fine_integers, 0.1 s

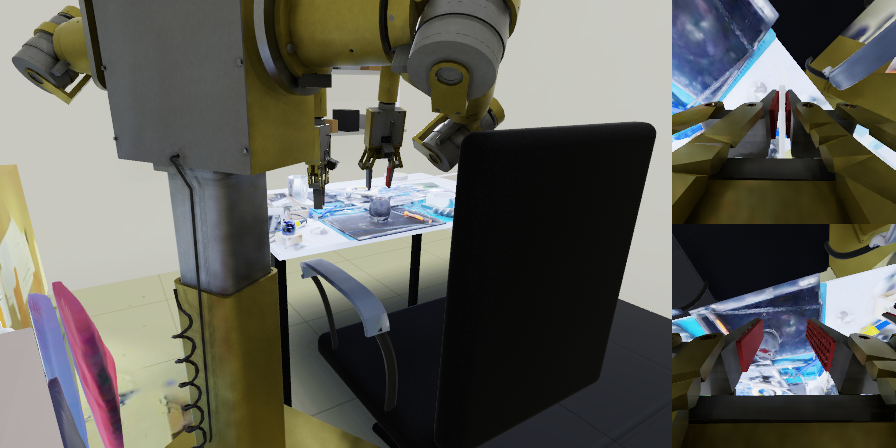R 498 -83 148, 16 14 -98, -69 72 -1, 48. L 384 37 105, 0 -1 -100, -97 -23 0, 7. Camera -509 -525 384, 83 47 -31, 50 -87 0
49797,-8250,14780,-11019,27248,1101,4769,38371,3652,10455,24633,-19410,109,662

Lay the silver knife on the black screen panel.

49810,-8270,14751,-11021,27244,1096,3607,40373,4238,10394,27387,-15309,91,97
